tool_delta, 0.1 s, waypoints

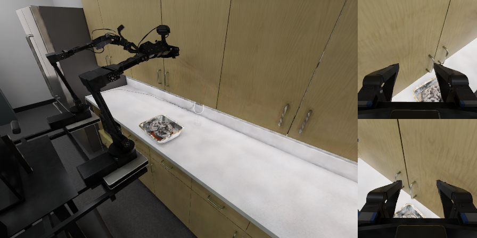R -68 173 1010, 8 30 95, 100 1 -8, 65. L -275 182 1210, 92 37 12, 14 -2 -99, 65. Camera 780, 0 52 85, 100 0 0

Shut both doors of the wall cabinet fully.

R513499491498503499501 L513503490500503502501
